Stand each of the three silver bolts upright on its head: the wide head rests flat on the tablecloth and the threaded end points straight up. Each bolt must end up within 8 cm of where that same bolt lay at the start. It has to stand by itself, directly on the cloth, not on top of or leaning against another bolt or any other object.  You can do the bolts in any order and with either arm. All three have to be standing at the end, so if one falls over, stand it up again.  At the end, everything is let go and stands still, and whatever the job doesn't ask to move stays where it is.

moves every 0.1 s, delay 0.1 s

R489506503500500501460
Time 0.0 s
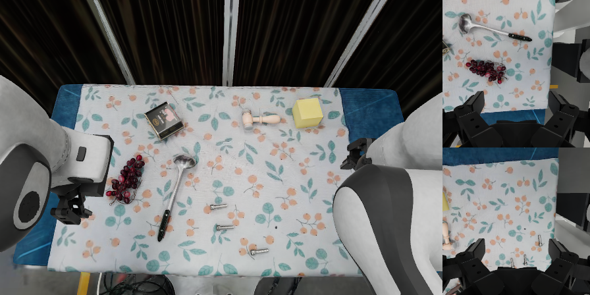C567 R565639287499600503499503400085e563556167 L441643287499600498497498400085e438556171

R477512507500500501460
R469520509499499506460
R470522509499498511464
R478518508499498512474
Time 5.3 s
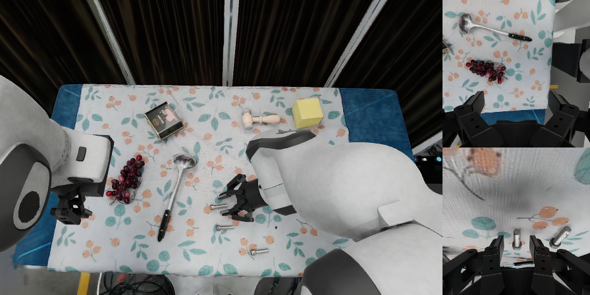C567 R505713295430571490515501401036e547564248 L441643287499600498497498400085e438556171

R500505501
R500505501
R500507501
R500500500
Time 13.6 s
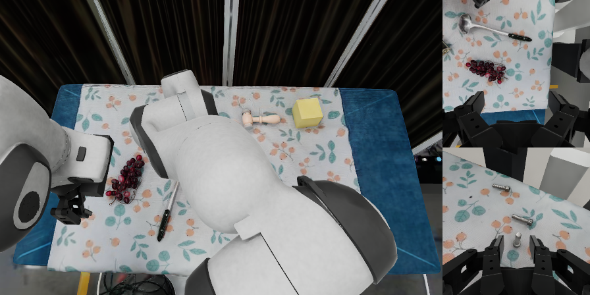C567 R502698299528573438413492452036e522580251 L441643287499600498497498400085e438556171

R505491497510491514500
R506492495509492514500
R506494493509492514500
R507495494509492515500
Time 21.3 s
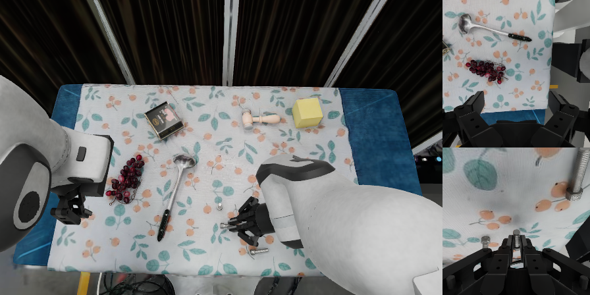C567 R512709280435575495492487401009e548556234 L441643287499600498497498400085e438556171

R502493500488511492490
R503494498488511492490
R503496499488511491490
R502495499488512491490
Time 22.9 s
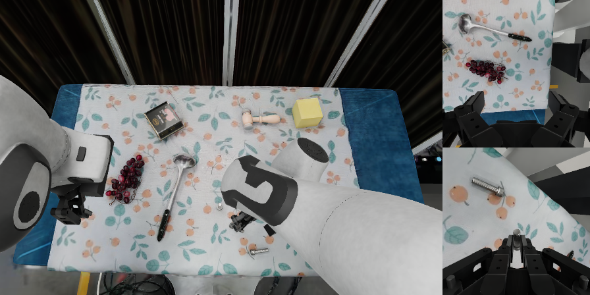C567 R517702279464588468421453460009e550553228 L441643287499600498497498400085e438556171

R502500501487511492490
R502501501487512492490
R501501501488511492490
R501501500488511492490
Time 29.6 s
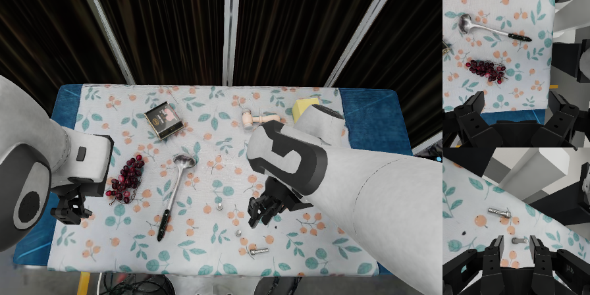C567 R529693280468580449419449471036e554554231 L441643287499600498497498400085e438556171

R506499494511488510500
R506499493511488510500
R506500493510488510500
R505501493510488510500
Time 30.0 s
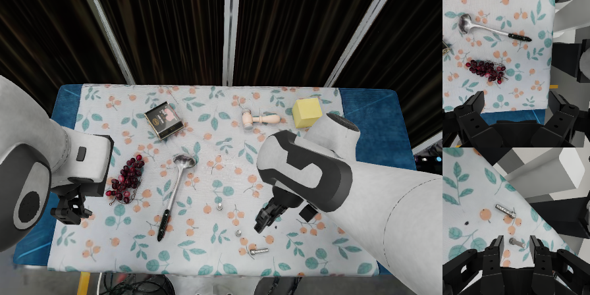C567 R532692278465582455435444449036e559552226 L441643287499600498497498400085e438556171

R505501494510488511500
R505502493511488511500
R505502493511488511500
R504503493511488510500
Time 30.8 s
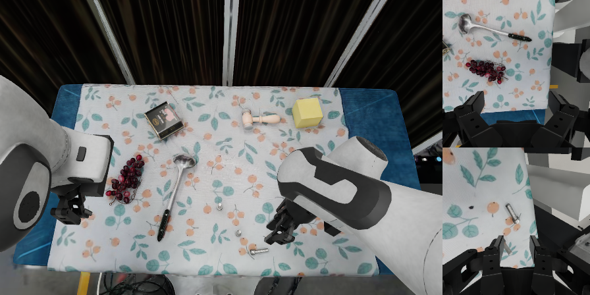C567 R536694273455581464478451416036e564550220 L441643287499600498497498400085e438556171

R502506493511488510500
R501506493511488510500
R501506494510488510500
R502508494510489511500
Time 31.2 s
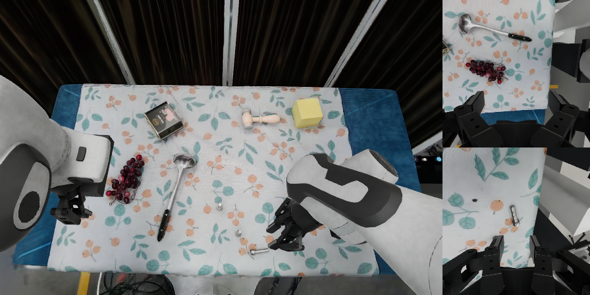C567 R537696270449580468502463407036e565550221 L441643287499600498497498400085e438556171

R502509494510488511500
R500510494510488511500
R499509494510488510500
R499510495510488510500
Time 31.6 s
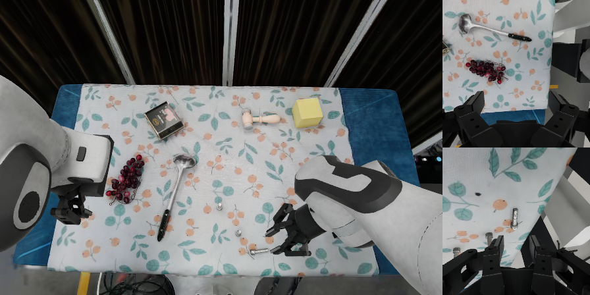C567 R537700268443576469524479405036e563551225 L441643287499600498497498400085e438556171

R499510496510488510500
R498511497507492508500
R497510498504497504500
R496508499503498502500
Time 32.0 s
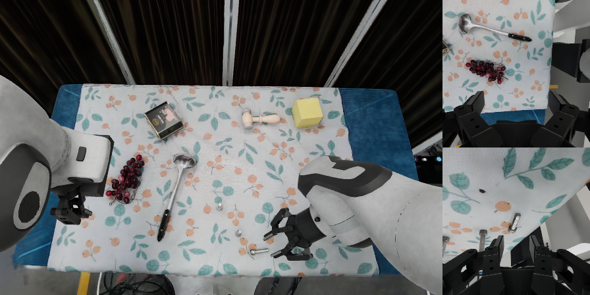C567 R537704266438572469539494408036e560553231 L441643287499600498497498400085e438556171

R497506499503498502500
R498507498502498502500
R498508498502498502500
R498506499502498502500
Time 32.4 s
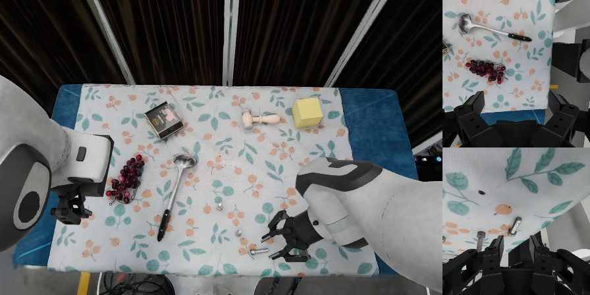C567 R536706265437571469543498410036e558555234 L441643287499600498497498400085e438556171

R499503500
hold
hold
hold
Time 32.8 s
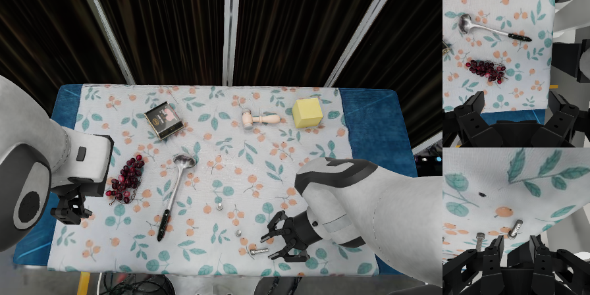C567 R536707265437571469544500410036e557556236 L441643287499600498497498400085e438556171

hold
R498503498
R497505498
R497507498
R498507500
R498507500
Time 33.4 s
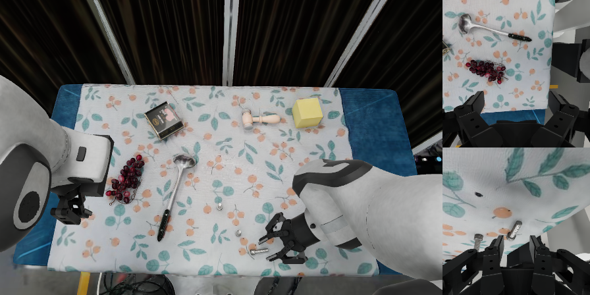C567 R535709264436571469544500410036e556557238 L441643287499600498497498400085e438556171

R498507500
R498507499
R497507500
R497506500
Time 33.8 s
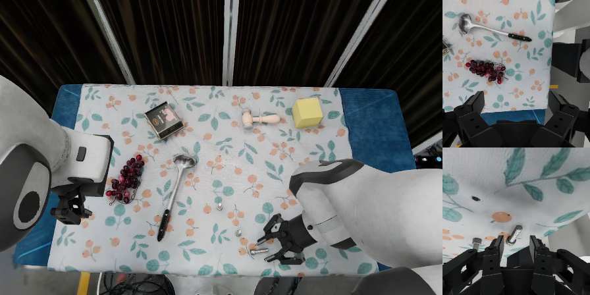C567 R534712264436571469544500410036e554558240 L441643287499600498497498400085e438556171

R498506500
R499505500
R500505501
R501505501
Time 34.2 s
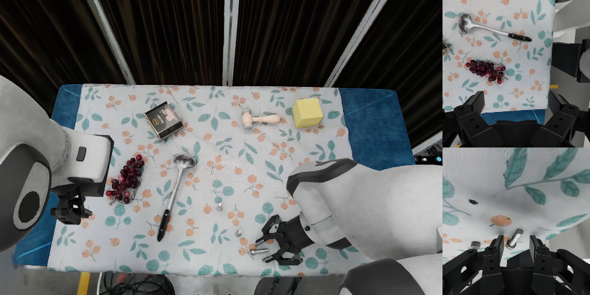C567 R533713264436571469544500410036e553559242 L441643287499600498497498400085e438556171

R501505501
R500500500
hold
hold
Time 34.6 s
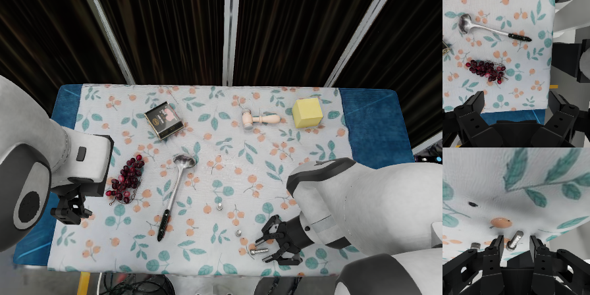C567 R533714264436570469544500410036e553560243 L441643287499600498497498400085e438556171

hold
R500499500500500500464
R500498500500500500464
R500498500500500500468
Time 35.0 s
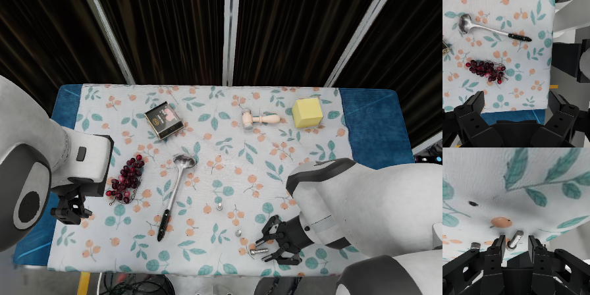C567 R533714264436571469544500410027e553560242 L441643287499600498497498400085e438556171

R501499500500500500477
R501500499500500500487
R501500499500500500490
R501500499500500500490
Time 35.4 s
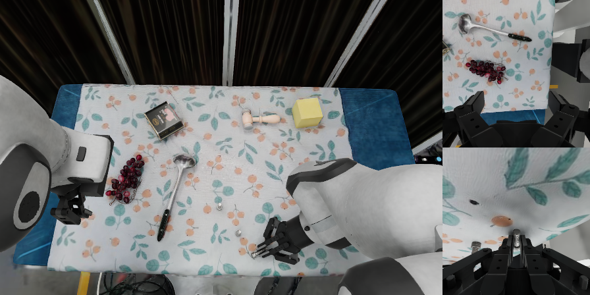C567 R533713264436571469544500410009e553559242 L441643287499600498497498400085e438556171

R501500500500500500490
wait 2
R502493501498502498490
R504487502496504496490
R503486502494508493490
R502490501491511490490
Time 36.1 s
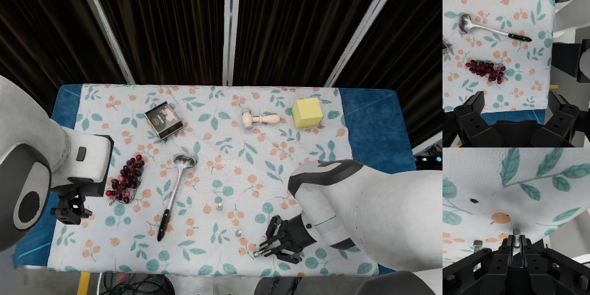C567 R534710265438572470539495408009e555557238 L441643287499600498497498400085e438556171

R501495499490512489490
R500494502490512489490
R500493502491512490490
R500494500491512490490
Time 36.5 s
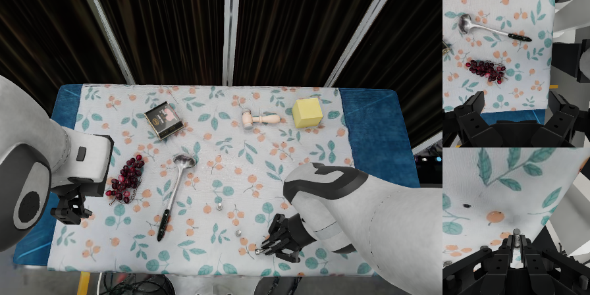C567 R535708265444577470519477405009e557554232 L441643287499600498497498400085e438556171

R500495500490512489490
R500495500490512489490
R499495501490512489490
R499495501491512489490
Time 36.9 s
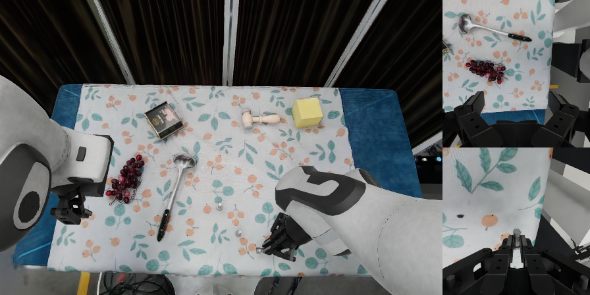C567 R535706265451581468496462408009e559552227 L441643287499600498497498400085e438556171

R500496500491511489490
R499496501490511490490
R499496500490512490490
R498497501490512489490
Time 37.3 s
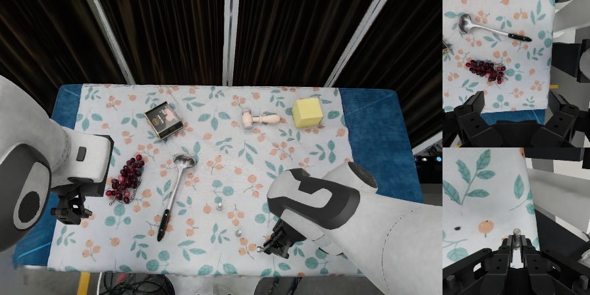C567 R536704265458584465473452417009e559551225 L441643287499600498497498400085e438556171

R497497501490512489490
R497497501490512489490
R498498501490512490490
R499499500490511489490
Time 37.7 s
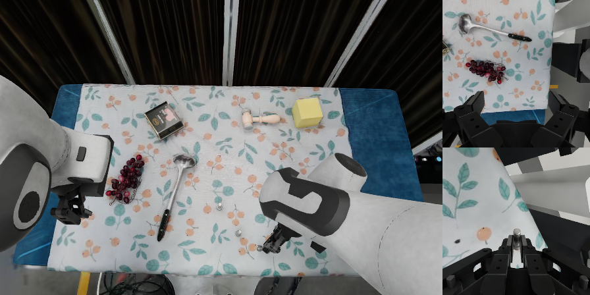C567 R535703266464585460450447432009e559551225 L441643287499600498497498400085e438556171

R498499501490511489490
R497499502490511489490
R497499501490512490490
R498501501490512489490
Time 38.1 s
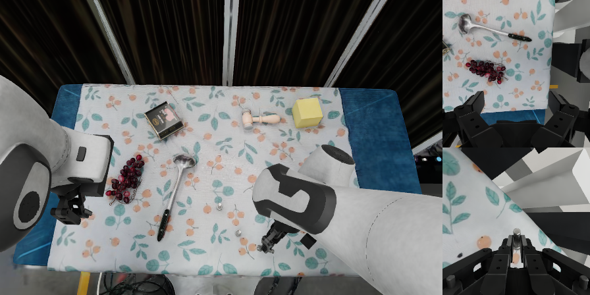C567 R535703266470584454431448450009e557552227 L441643287499600498497498400085e438556171

R498500501490512489490
R497500501490511489490
R497501501490511489490
R497501501490512489490
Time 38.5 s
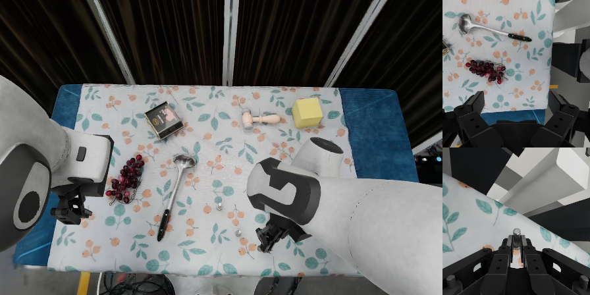C567 R534703266474581447416455471009e553554230 L441643287499600498497498400085e438556171

R497502500490512490490
R498501501490512490490
R498502501490512489490
R497502502490512490490
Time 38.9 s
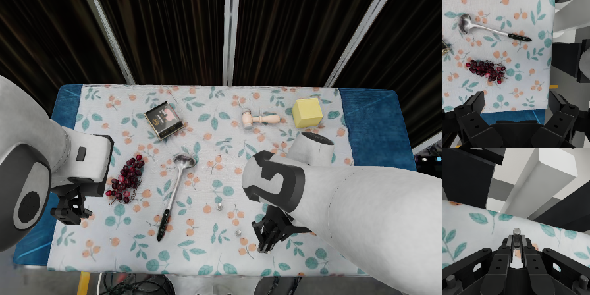C567 R534704265477577440406467494009e550556235 L441643287499600498497498400085e438556171

R497502501490512490490
R497503501490512490490
R497503501490512490490
R497503501490512490490
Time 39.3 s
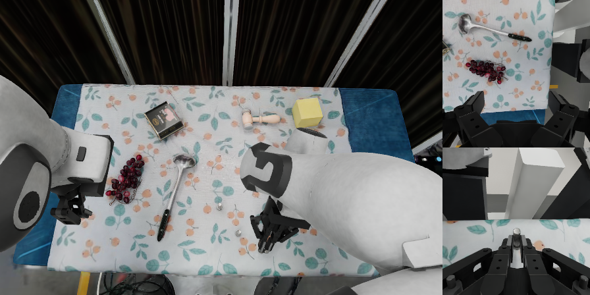C567 R533705265477571434403483516009e546560240 L441643287499600498497498400085e438556171

R498505501492510491490
R497506501493508493490
R497506500494507494490
R497504501497504497490
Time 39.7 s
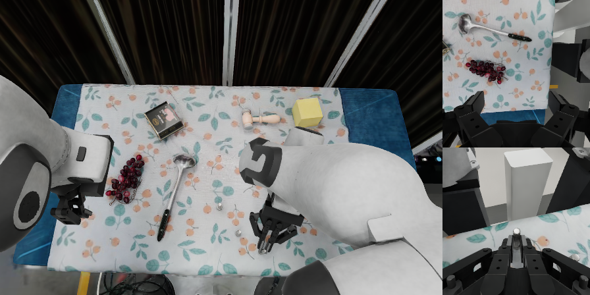C567 R533707265476567429405498530009e542563244 L441643287499600498497498400085e438556171

R498501502
R498499501
R498499500
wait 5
R499503500
R500506500
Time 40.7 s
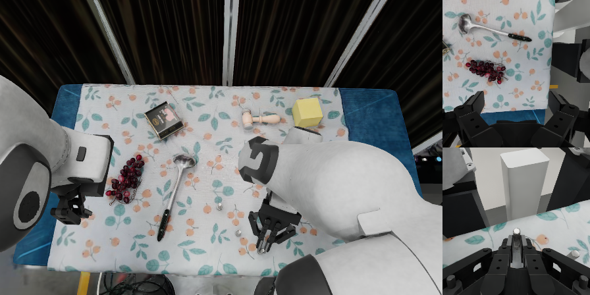C567 R532707265475566429405500533009e541565246 L441643287499600498497498400085e438556171

R500508500
R501508501499499500490
R500506502
R500505502
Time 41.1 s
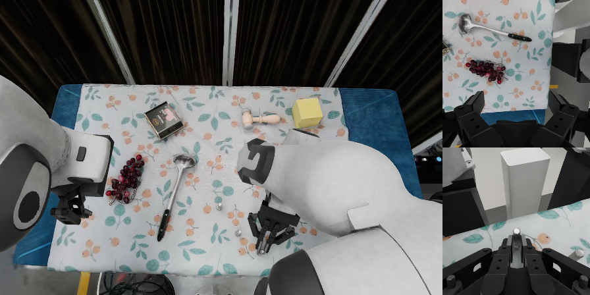C567 R532710265476565428405500532009e540566247 L441643287499600498497498400085e438556171

R500505501
R500507501
R500500500
hold
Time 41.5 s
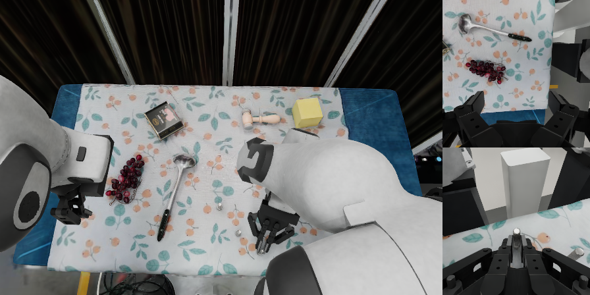C567 R532710265476565428405500532009e540567248 L441643287499600498497498400085e438556171

hold
hold
R501501500500500500526
R501500500500500500526
